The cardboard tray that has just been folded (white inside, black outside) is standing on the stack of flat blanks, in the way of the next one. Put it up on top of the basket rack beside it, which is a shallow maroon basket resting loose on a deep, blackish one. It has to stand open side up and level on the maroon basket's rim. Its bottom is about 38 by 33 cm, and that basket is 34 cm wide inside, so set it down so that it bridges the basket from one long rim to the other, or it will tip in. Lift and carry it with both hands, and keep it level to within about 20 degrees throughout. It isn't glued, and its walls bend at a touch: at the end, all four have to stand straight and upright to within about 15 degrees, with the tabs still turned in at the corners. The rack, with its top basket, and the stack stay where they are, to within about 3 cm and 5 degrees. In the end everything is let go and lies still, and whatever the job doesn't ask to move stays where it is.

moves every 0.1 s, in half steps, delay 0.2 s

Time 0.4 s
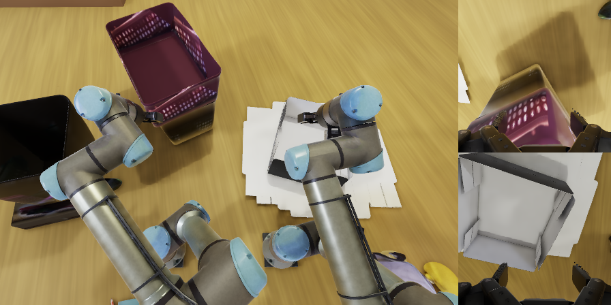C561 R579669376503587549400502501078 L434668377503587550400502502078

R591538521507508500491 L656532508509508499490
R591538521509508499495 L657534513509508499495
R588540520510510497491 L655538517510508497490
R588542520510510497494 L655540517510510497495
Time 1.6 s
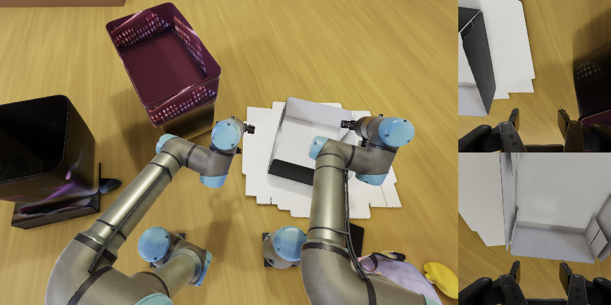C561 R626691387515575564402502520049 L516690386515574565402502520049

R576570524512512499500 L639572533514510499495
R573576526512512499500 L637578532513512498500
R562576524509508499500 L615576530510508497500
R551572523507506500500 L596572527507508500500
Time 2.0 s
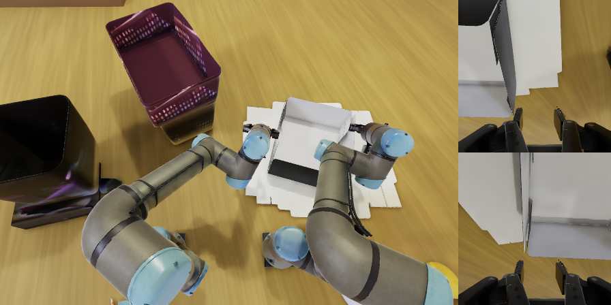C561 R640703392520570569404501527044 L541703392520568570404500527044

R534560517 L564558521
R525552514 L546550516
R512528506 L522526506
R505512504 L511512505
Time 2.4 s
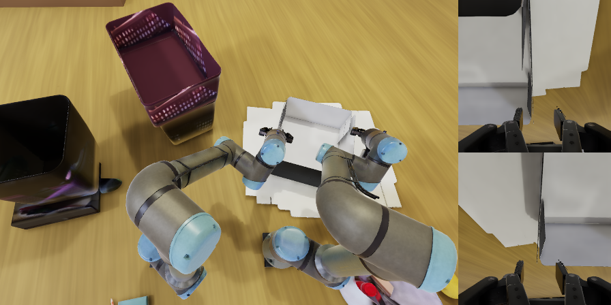C561 R647714395522567571405500530044 L555714396523566572405500530044

hold
hold
R500522510 L504520509
R501542522 L507542520
R503568532502500499491 L508566529502500499491
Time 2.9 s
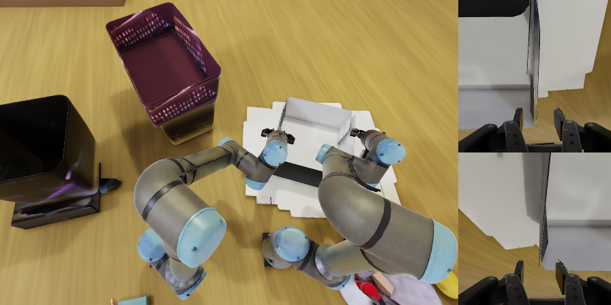C561 R648716396522567571405500530044 L556716397523566572405500530044

R505576534500500500491 L508574531502498499491
R505572528500500500481 L508568529500498500481
R505560524500500500489 L505560524498500501489
R504538516500500500479 L503536518500500500480
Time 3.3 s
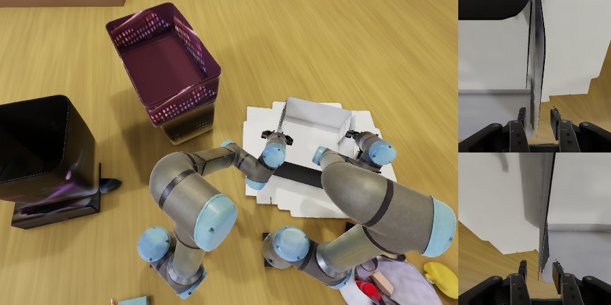C561 R649729401522567571405500530035 L558729402522566572405500530034

R502526513500500500489 L504528512500500500490
R500510507500500500475 L502514506500500500476
R501506504500500500485 L502506503500500500486
R501502502500500500486 L500500500500500500486
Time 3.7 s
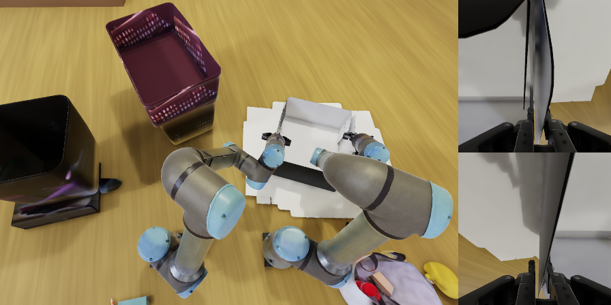C561 R649734404522567571405500530014 L558734404522566572405500530014

R500502500
hold
hold
hold
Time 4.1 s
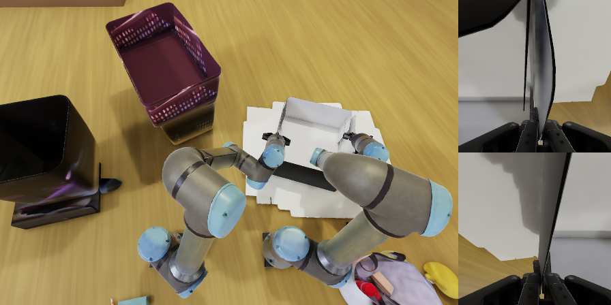C561 R650734404522567571405500530004 L558734404522566572405500530004

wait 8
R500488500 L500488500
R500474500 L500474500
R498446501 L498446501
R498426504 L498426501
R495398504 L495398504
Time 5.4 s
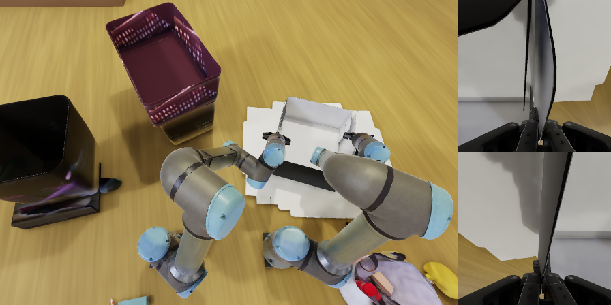C561 R649731403522568570405500530004 L558731404522566572405500530004

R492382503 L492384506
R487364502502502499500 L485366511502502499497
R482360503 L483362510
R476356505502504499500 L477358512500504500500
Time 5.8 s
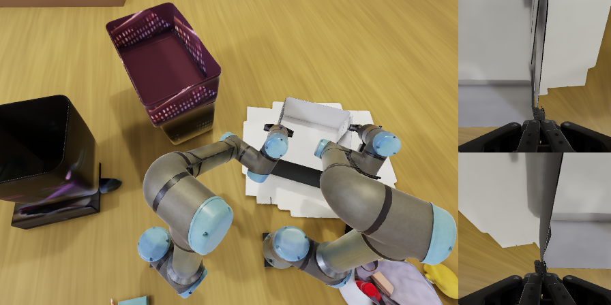C561 R648712404522567570405500530000 L557711405522566572405500530000

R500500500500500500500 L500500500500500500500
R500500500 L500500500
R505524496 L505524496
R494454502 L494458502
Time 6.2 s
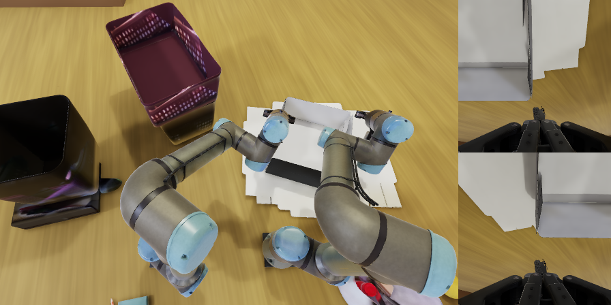C561 R647705404523568570405500531000 L556704406523566572405500531000

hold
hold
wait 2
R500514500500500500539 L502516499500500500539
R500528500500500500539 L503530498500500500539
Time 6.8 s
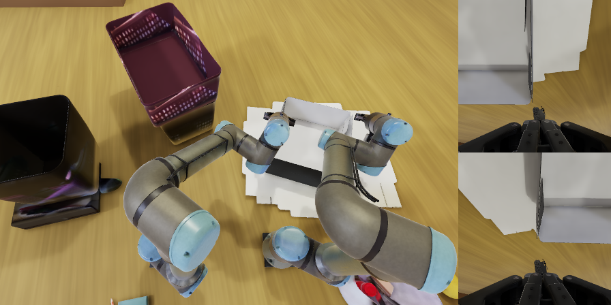C561 R646699404523567570405500531000 L555699406523566572405500530000

R500552500500500500539 L506556495500500500538
R500564500500500500526 L508568494500502500525
R500586500500500500512 L508592494498502501512
R500598500 L508602494
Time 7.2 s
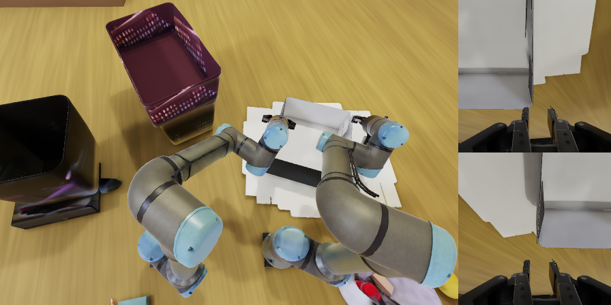C561 R646707404523567570405500531040 L556707405523565572405500531039

R500602500 L508606497
R501596502 L506596498
R500578503503500500485 L503578500500500500486
R501566504501500502485 L502568499500500500486
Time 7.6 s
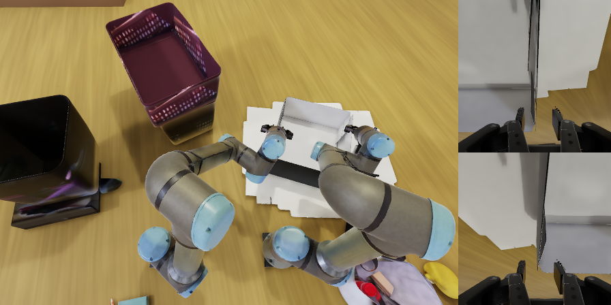C561 R646724404523567570405500531040 L557724405523566571405500531039

R500542503500500500475 L500546500500500500476
R501530502500502500489 L500532500500500500489
R500512500500502500476 L500514500500500500476
R500506500500500500485 L500508500500500500485
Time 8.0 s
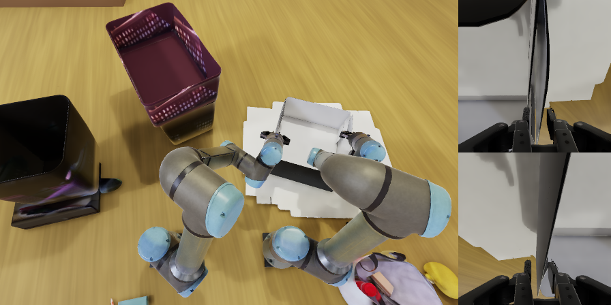C561 R646734404523567571405500531015 L557734405523566572405500531015

R500500500500500500486 L500502500500500500486
hold
hold
hold
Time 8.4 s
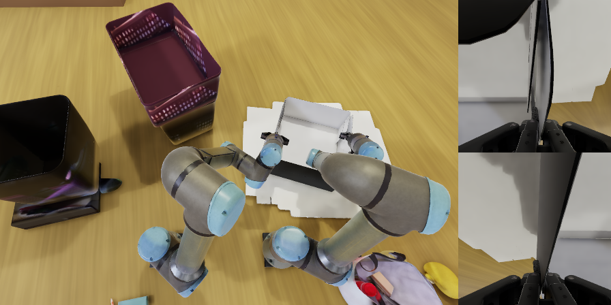C561 R646735404523567571405500532004 L557735405523566572405500531004

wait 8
R500486500 L500488500
R500474500 L500474500
R498446501 L500446500
R498430501 L500424503
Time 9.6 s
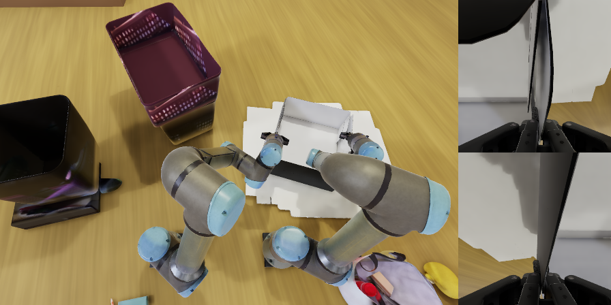C561 R646733404523567571405500532004 L557734405523566571405499531004

R494400502 L496396505
R491386501 L495382506
R487368502 L489362508
R484366502500502500497 L485358511502502499497
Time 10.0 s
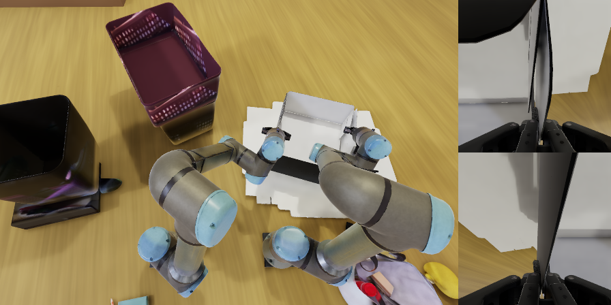C561 R646717404524567571405500532004 L556719405523566571405499531004

R477362502 L479354512
R474364501 L478356514502504499497
R470364502500502500497 L473358514
R466364505500504500497 L467358516502504499497
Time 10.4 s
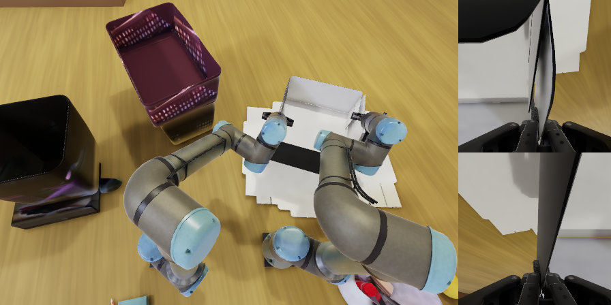C561 R642693405524567570405500533004 L553694407524566571405499532004

R462366505 L463360517
R459366508500504500497 L458360518502504499497
R454370508 L455362520502504499497
R448372510500504500497 L449364522502506499497
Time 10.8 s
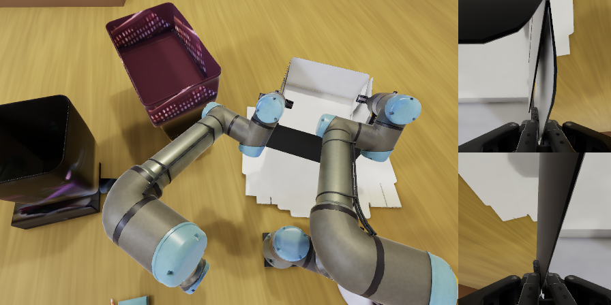C561 R636669406526567570406500535004 L547670410526566571406500534004

R441376510502504499497 L443368524
R434378511502506499497 L436372524500504500497
R426384514 L428378527500504500497
R422388514500504500497 L422382529
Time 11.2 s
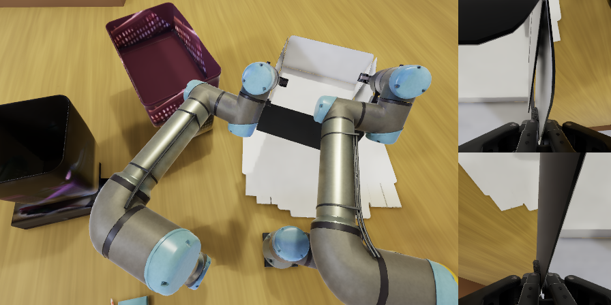C561 R626647408528567569407500537004 L537648415528566570407500537004

R410398518500504500497 L413392533502506499497
R402406518500506500497 L405400536
R404428520 L406422533502506499497
R410444518501504502497 L412436531
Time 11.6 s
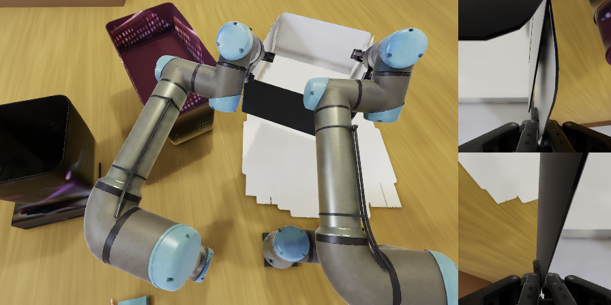C561 R610628411530567568408501540004 L522629421530566568408500540004

R427468515 L429460524502504499497
R439478514500504500497 L441468520
R467492509 L467484509
R484496504 L485488503
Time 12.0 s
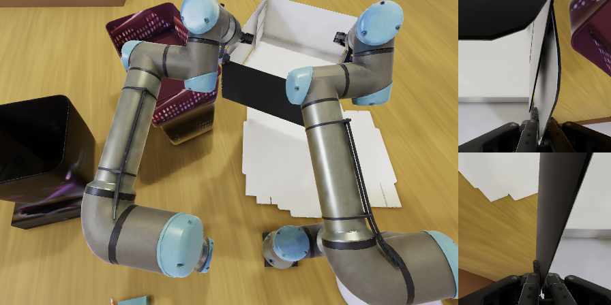C561 R596620414531567568409500542004 L508621426532566568409500542004

L500492497
L500492497
L500494497
L500494497
L500494497
L499496498
hold
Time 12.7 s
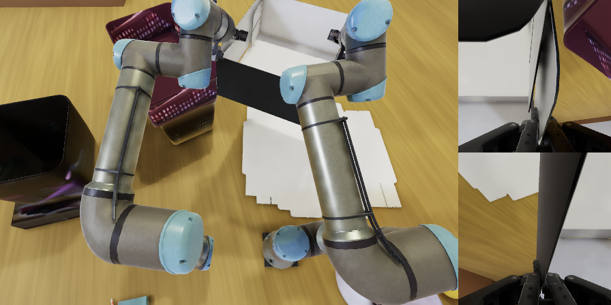C561 R594619414532567567410500543004 L506620427532566568409500542004

hold
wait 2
R481500504 L480500507500502500497
R460498506 L462498512
R431496510500504500497 L432498522500504500497
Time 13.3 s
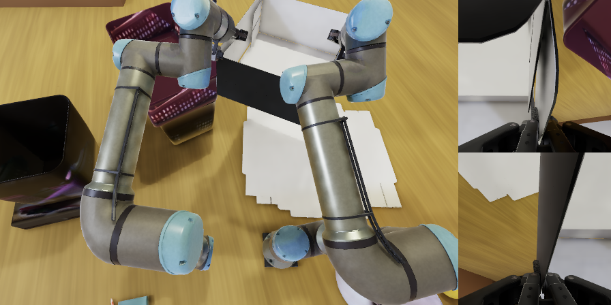C561 R594620414532567567410500543004 L506620427532566568409500542004

R418496512 L418500527498504501497
R391496517501506502497 L391500537500506500497
R378498522500506500497 L379500540500506500497
R365498525500508500497 L368500546500508500497
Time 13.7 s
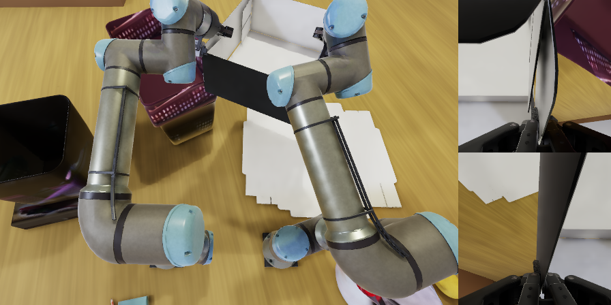C561 R579619417534567567411500545004 L492619431534566567411500545004

R367500527500508500497 L371500546498508501497
R367502527500508500497 L371502551500508500497
R367502527500508500497 L370504552500506500497
R365502528500506500497 L370504552500506500497
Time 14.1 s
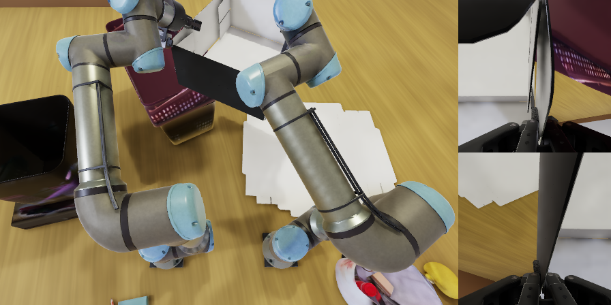C561 R555619421537567565413500549004 L468619440537566566413500549004

R366504530500506500497 L370504552499506498497
R366506530500506500497 L371506553499508498497
R367506531500508500497 L372508555499508498497
R367506531500508500497 L373508557500508500497
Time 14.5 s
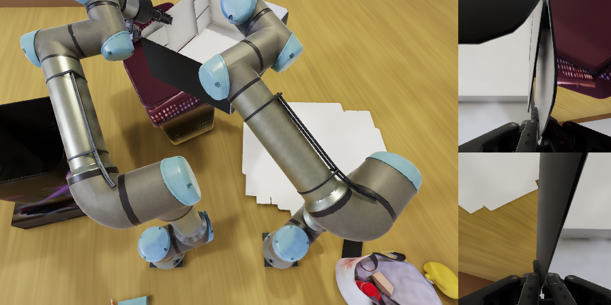C561 R530619426539567563415500553004 L445619449540566564415500553004

R366508532500508500497 L372510558500508500497
R366510532500508500497 L373512559500508500497
R367510534500510500497 L374512561500508500497
R374514534500510500497 L381516561500508500497
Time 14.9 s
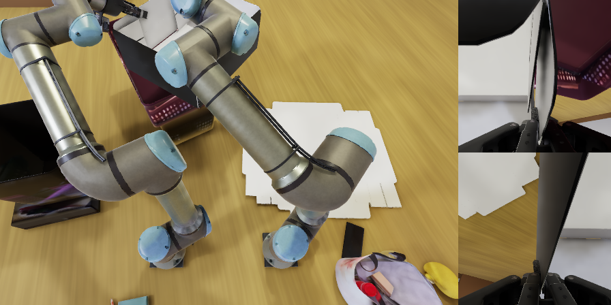C561 R506620432542567561418500557004 L422620459543566562418500557004

R383516532500510500497 L389516558500508500497
R404520527502506499497 L409522548499508498497
R419522524502506499497 L424524542499506498497
R446526517 L449528529
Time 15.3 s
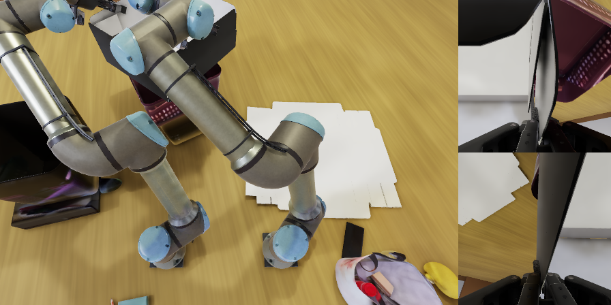C561 R485623438546567559421500562004 L402623469546566560421500561004

R462526512 L464528521
R484528504 L483530507
R492526503 L491530504
R498524501 L498526501
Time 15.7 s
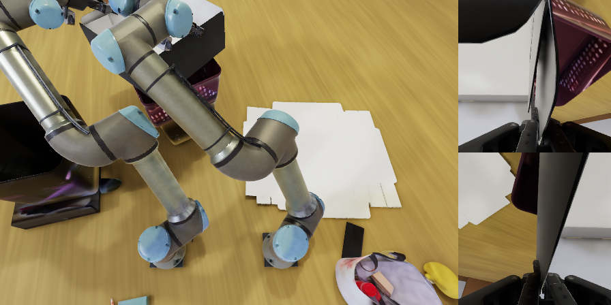C561 R477627440547566558422499563004 L395627473547566559422500562004

R502514499 L500514500
R502508499 L500508500
hold
hold
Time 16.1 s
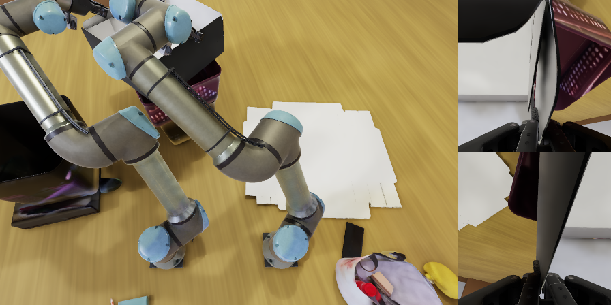C561 R477631440547566558422500563004 L394631473547566559422501562004

hold
hold
R500500500500500500519 L500502500500502500518
R500502500500500500519 L500504500500502500518
R496492495502500499532 L496492495502502499532
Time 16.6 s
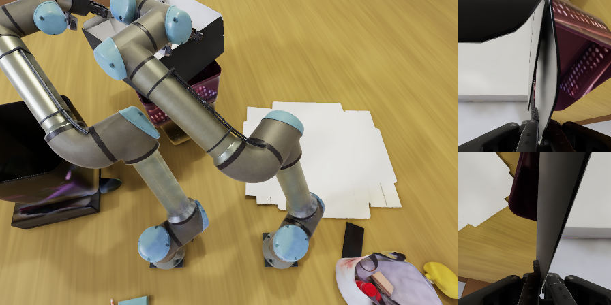C561 R477631440547566558422500563004 L395631473547566559422501563004

R493482490502500496520 L489484491502500499520
R484464482507500493526 L483468483503500498527
R479462478510500490515 L479462478503500498515
R481454470513500491531 L481456470505500494529
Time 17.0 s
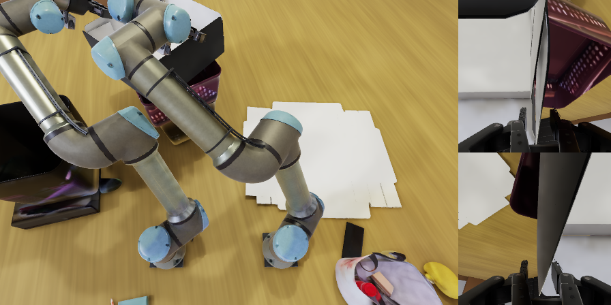C561 R476627438548565559422500563035 L394627471548565559423500563036

R484450464515500489519 L483452463505500494518
R502452452512500489539 L503454449505500494539
R517458441512500489527 L521454440505500496526
R528470446507500493522 L531466443503500498522
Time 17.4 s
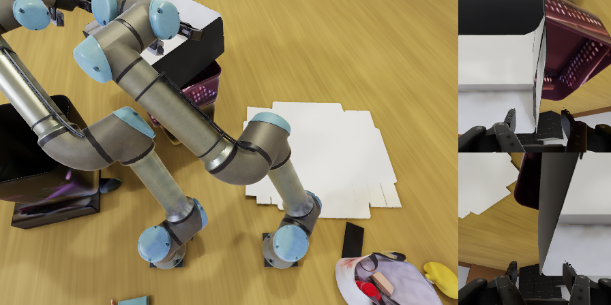C561 R474618432552556565422500563066 L391619465550561561423500563066

R526474457506500495508 L524476458503500498509
R512490479 L512490479
R506496491 L505498489
L499500498
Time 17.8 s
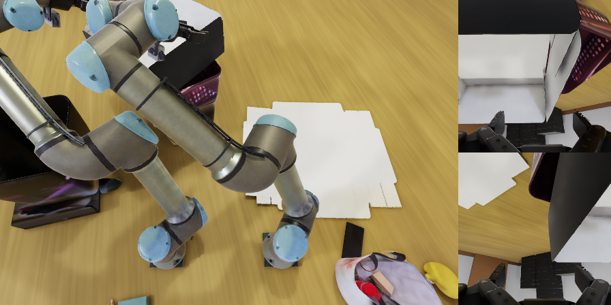C561 R478614423554551567422500563088 L396614456552559562423501563088

hold
hold
hold
hold
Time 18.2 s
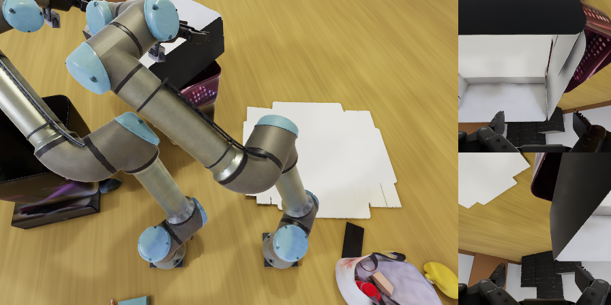C561 R478614423554551567422500563088 L396614456551559563423500563088

hold
hold
hold
hold
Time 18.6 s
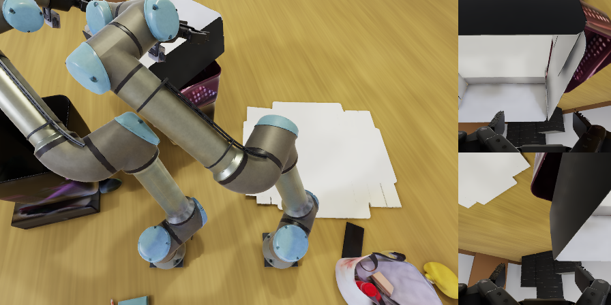C561 R478614423554551567422500563088 L396614456552559562423501563088

hold
hold
hold
hold
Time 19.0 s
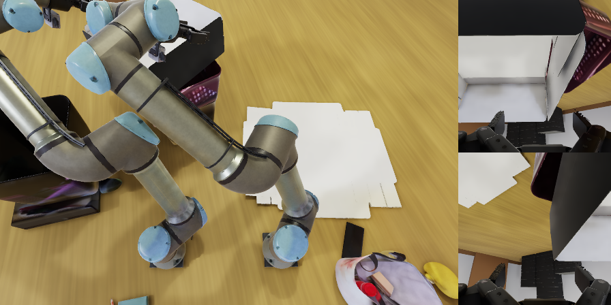C561 R478614423554551567422500563088 L395614456552559562423501563088

hold
hold
hold
hold
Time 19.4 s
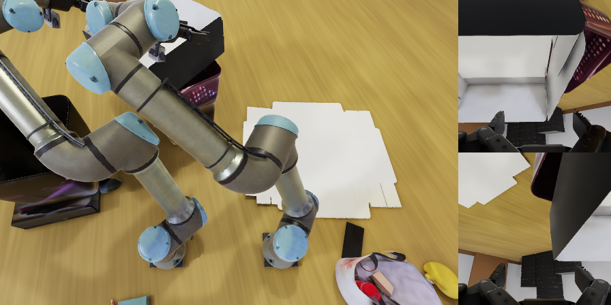C561 R478614423554551567422500563088 L395614456551559562423501563088

done
